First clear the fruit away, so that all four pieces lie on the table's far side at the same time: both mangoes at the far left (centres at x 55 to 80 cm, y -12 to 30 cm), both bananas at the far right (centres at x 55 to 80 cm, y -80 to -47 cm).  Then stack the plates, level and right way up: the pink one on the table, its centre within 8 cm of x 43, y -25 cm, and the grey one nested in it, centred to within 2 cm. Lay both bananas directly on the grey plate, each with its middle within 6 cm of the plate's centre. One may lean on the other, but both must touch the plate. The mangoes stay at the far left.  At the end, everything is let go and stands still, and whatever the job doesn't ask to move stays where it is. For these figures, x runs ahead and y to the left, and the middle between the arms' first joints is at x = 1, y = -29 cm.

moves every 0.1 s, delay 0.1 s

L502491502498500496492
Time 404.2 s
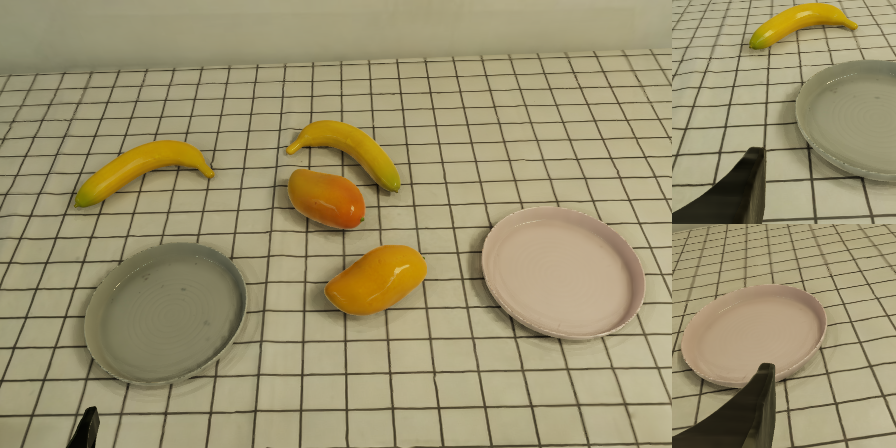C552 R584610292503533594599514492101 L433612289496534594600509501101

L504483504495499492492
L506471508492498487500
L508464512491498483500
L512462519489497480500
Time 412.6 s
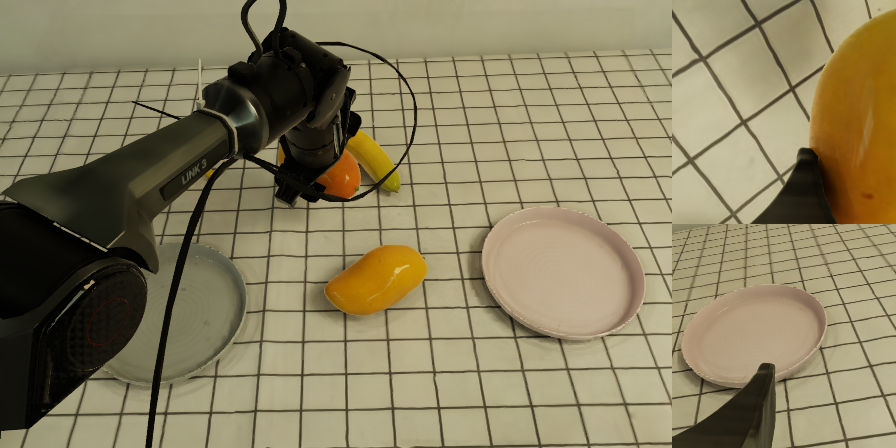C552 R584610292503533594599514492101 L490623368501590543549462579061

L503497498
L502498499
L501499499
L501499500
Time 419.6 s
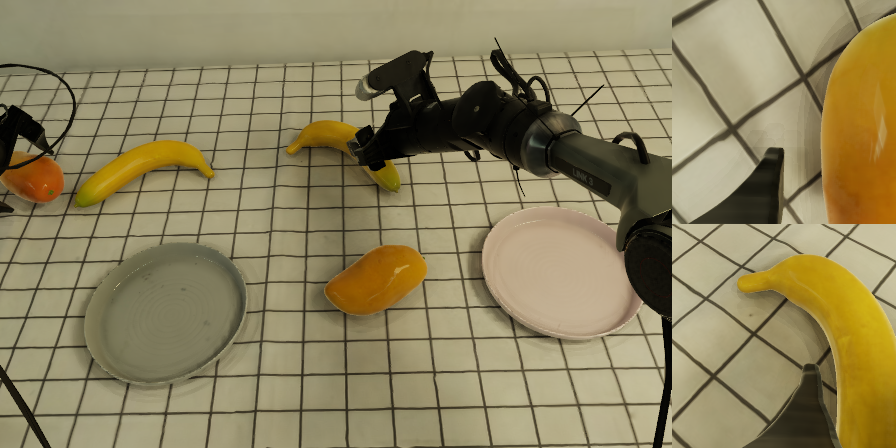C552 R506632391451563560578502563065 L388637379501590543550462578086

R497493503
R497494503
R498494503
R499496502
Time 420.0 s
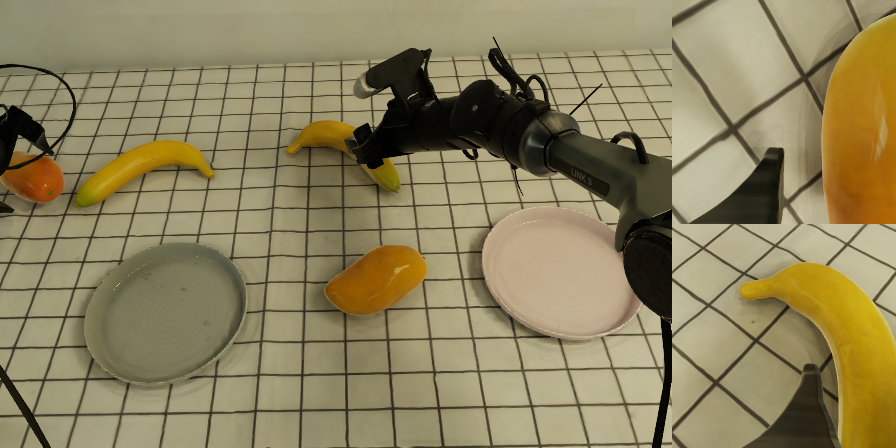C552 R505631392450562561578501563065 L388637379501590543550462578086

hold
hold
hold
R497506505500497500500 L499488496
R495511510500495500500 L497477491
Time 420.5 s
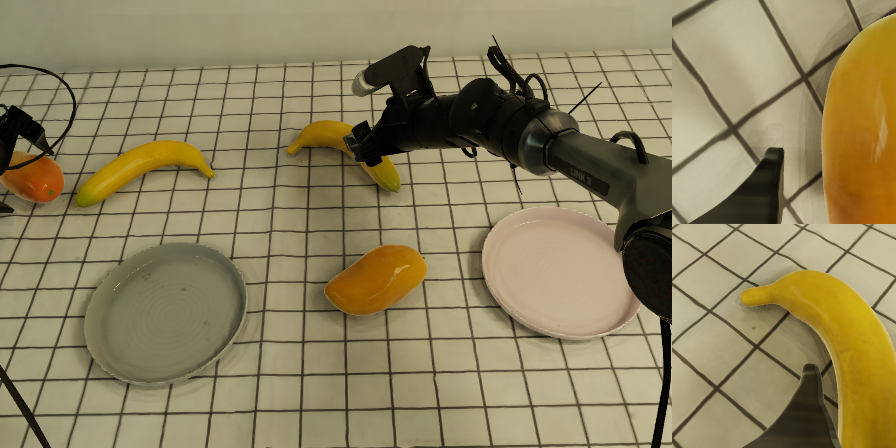C552 R504630393450561561577500563065 L388637379501590543550462578086

R494518511500495500500 L500465487500506501500
R495523509499497500500 L503457485500511503500
R497523508 L509464489501518505500
R498521507 L514472495502522505500
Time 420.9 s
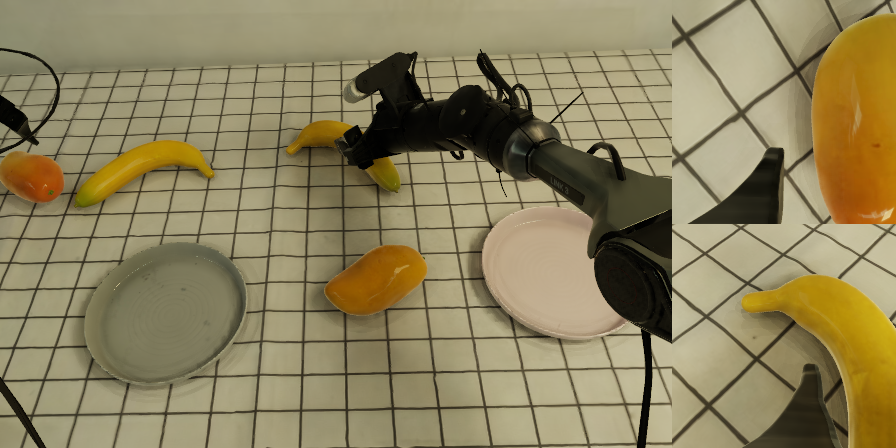C552 R501637396447560560575500566065 L388627375503590543557463574086

R498518505 L517481500503524506500
R498516504 L518485502504525506500
R499510501 L519486504505525506500
R499506499 L520488505505526506500
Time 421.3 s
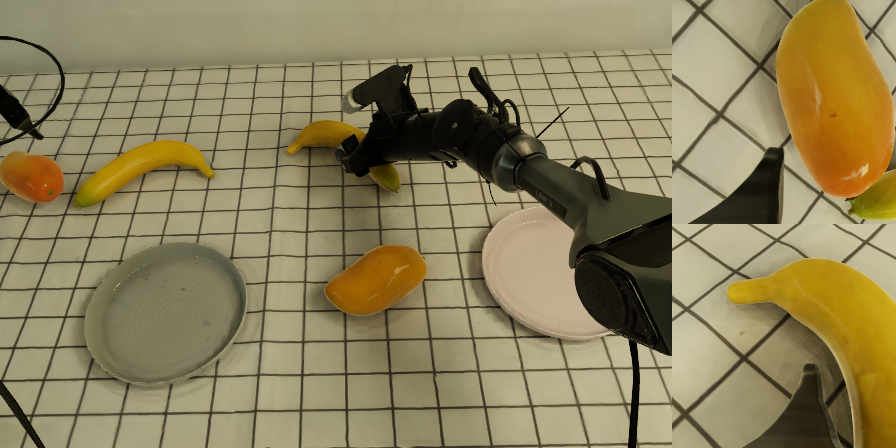C552 R501642398447560560575500566065 L391623375508589544575465556086

R500503498 L520489506505526506500
R500501498 L522490507506526507500
R500502497 L523493508506525507500
R500502497 L523495508506525506500
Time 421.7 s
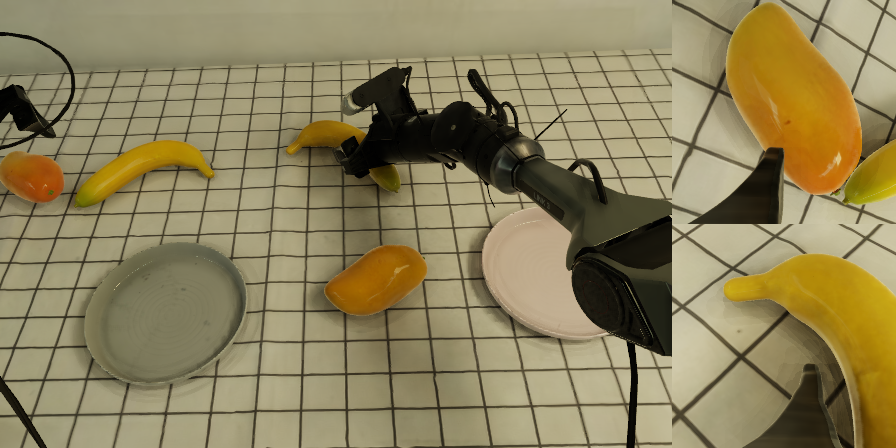C552 R500642398447560560575500566065 L396621377514587547589468532086

R500501498498499500460 L523496508506525506500
R500500499499499500460 L522497507506525506500
R500499500500500500460 L523498507507525506466
R501500501500500500464 L523499507507525506466
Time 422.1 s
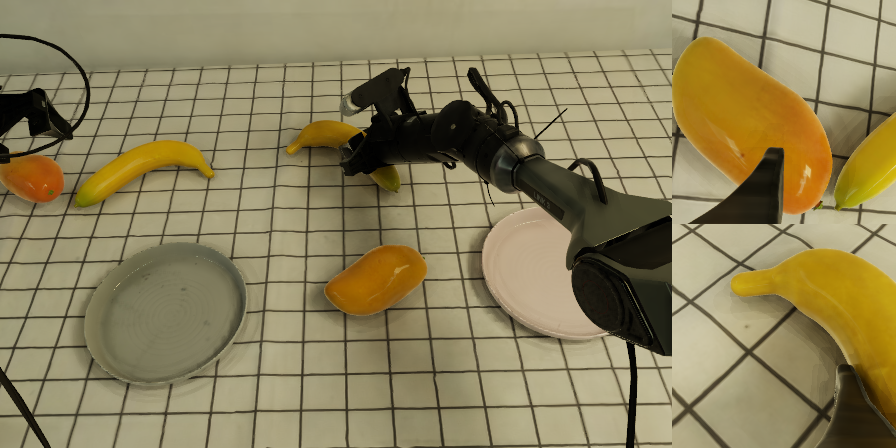C552 R500642397447561558574501567036 L401621379520585548596473507072

R502498501500500500465 L523499507508525506481
R502495500500500500465 L523500506508525506500
R502492500 L523500506509525507500
R502489500 L523501506509524507500
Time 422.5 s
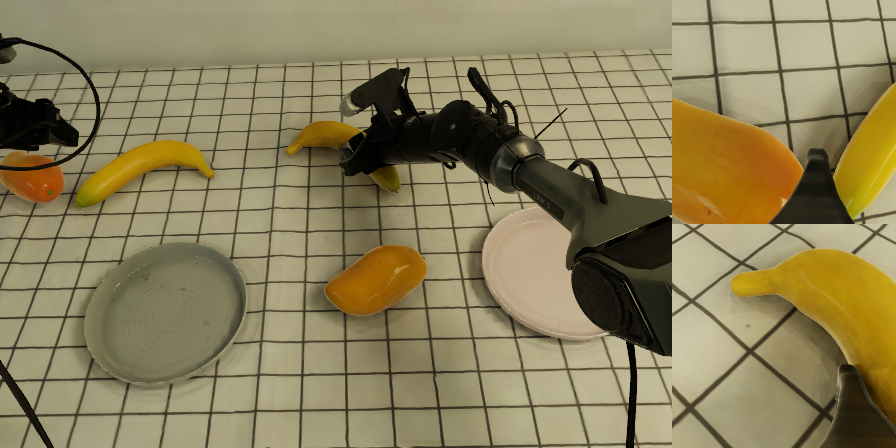C552 R500642397446561558574501567035 L406622381527583549596481480053

R503485500 L523503506510524507500
R503482500 L522504506510523506500
R503479500 L521505505510523506500
R504479500 L521506505511523506500
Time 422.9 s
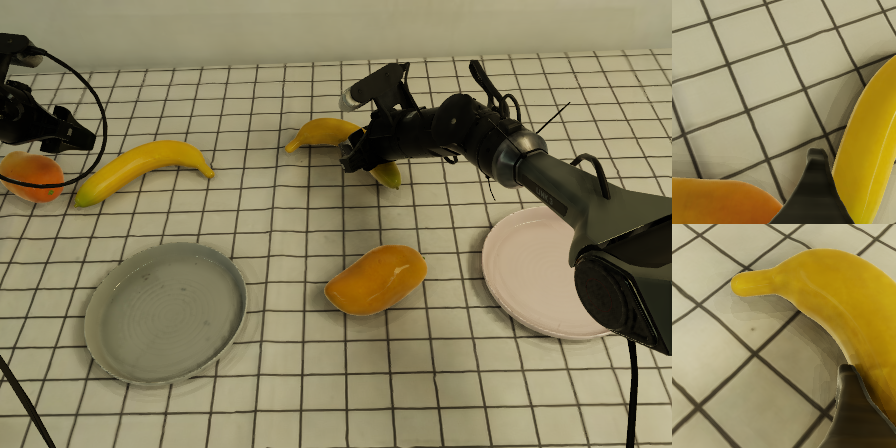C552 R500639397446562558574501568035 L411623382533580550589491455053

R505479499 L521507505511522507500
R506480499 L520507504511521507500
R506484500 L516505503508515505500
R506486500 L514504503508514504500
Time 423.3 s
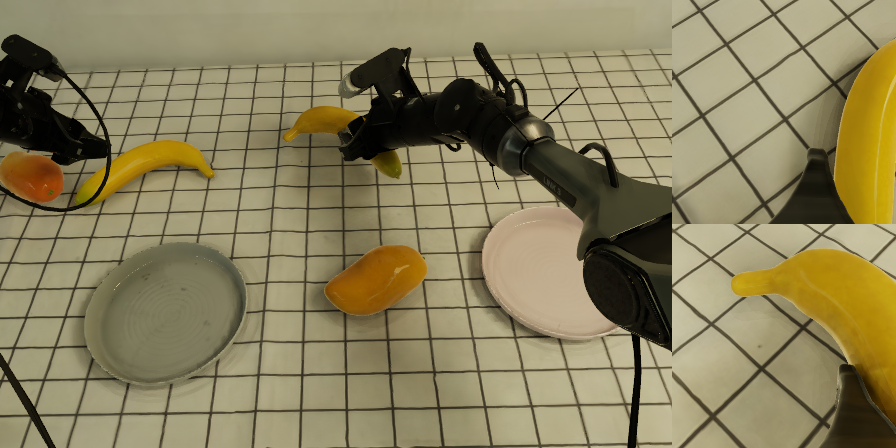C552 R500634396446561558573501568035 L415625383538577551579503438053

R506487500 L513504503507512503500
R507487500 L513505502507513503500
R507488501 L512504501505510502500
R507488501 L512504501505509502500
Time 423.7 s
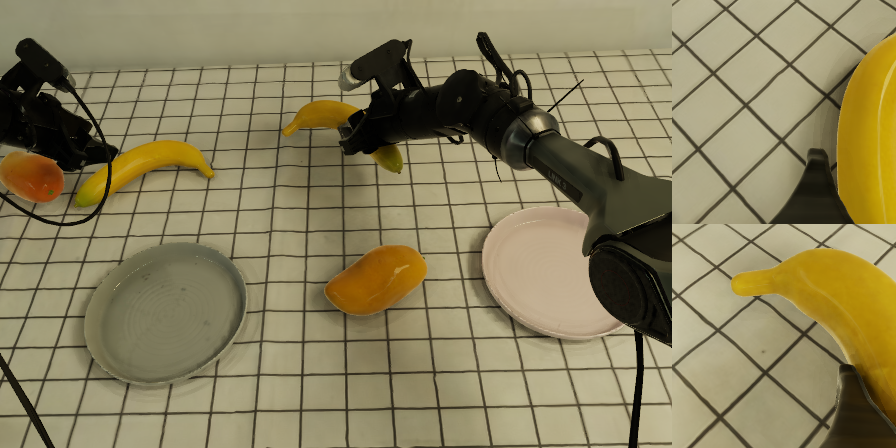C552 R500631396446562557573501568035 L417626384541575552570511430053

R507488501 L512504502505509503500
R507487501 L512505502506509503500
R507490501 L511503501504507502500
R507492502 L509502501502505500500
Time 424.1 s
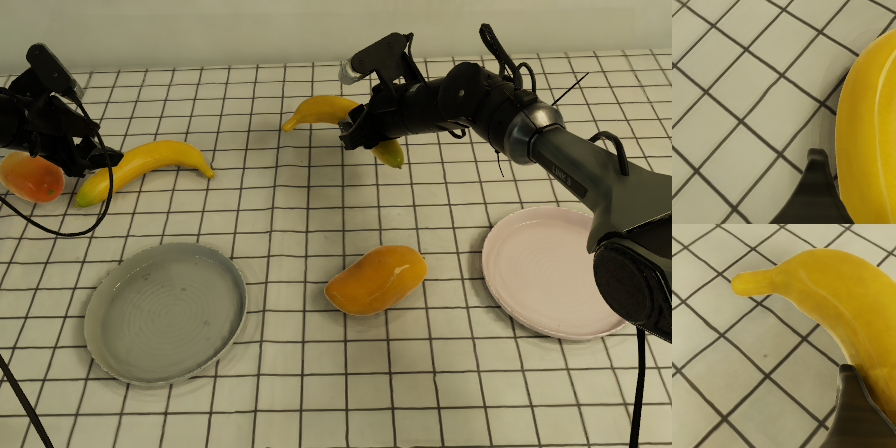C552 R500628395446562557573501568035 L419628384542573553563518425053

R507495502 L508500500501503499500
R507496502 L508499500
R507495502 L507498500
R506495502 L507498500
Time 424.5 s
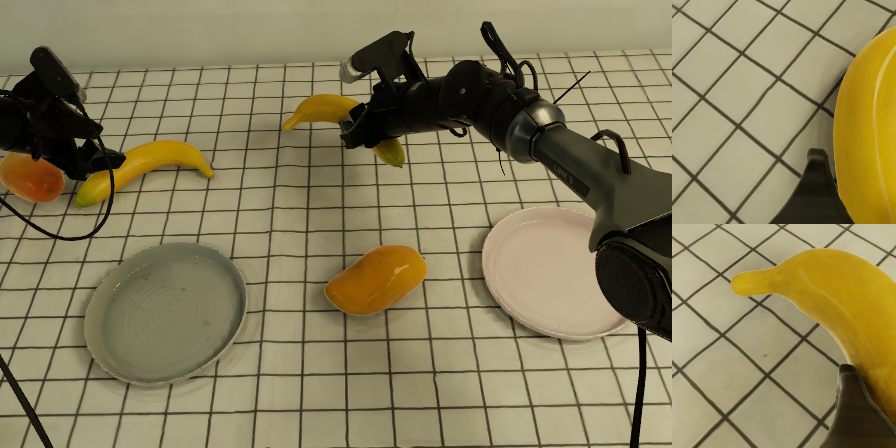C552 R501628395446562557573501568035 L419628384543573553563518424053

R505494503 L506499500
R503496502 L505499500
R501498501 L503499500
hold
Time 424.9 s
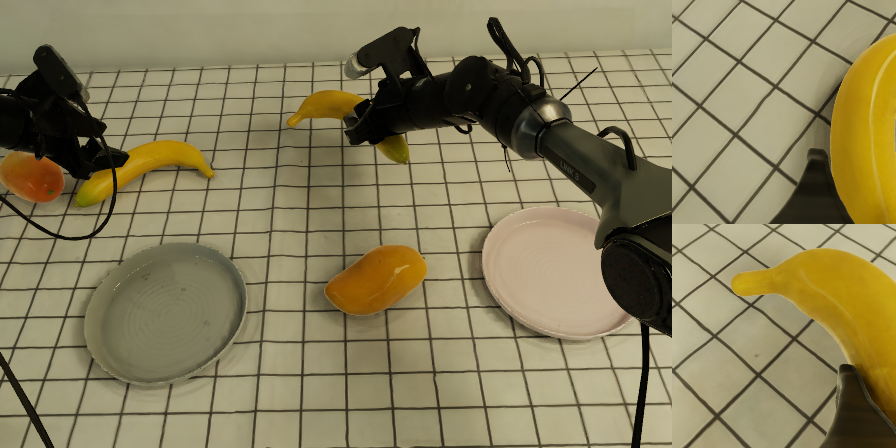C552 R502627396447562558574501567035 L421628384544573553562518424053

hold
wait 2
R508500502 L502509504
R517501504499500499490 L504519508
R528502507 L505526511
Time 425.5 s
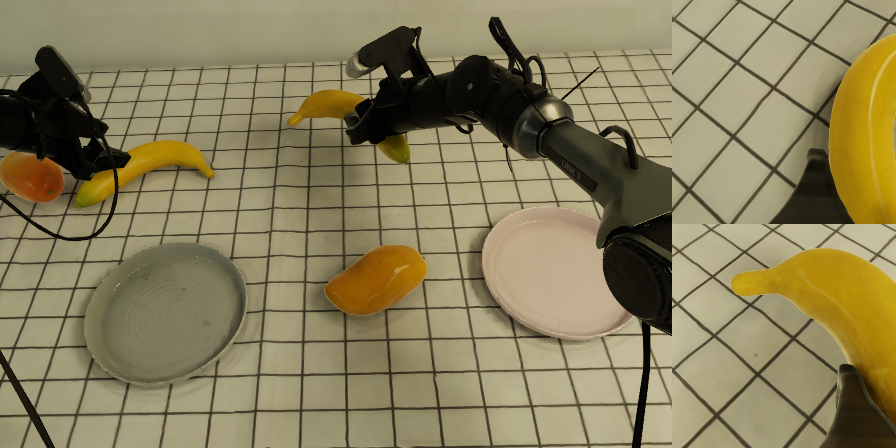C552 R503627396447562558574501567035 L421630385544573552562518423053

R536502508498500497490 L506528513
R540503506498499497490 L504523512
R541504505498499498490 L502519511501498501500
R540503503 L500510508
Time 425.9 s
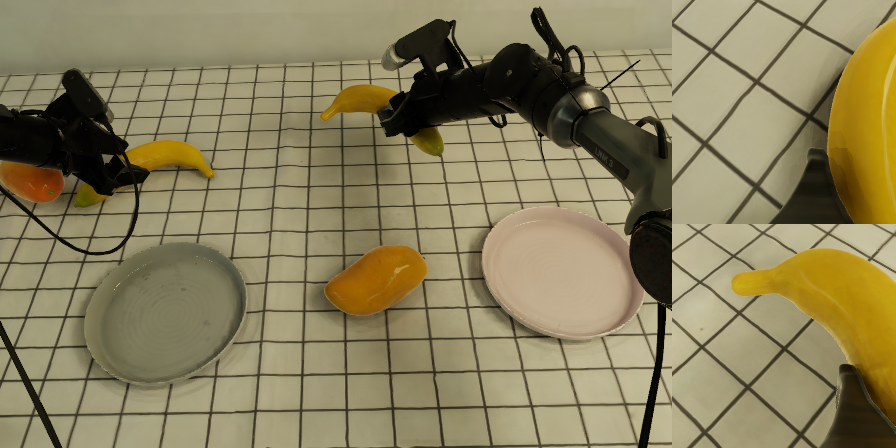C552 R517628400449564558575500566035 L424640387545573551561516423053

R540503503498498499490 L498503506
R540503501 L498498505
R540503500 L498497504
R540502499 L498498504
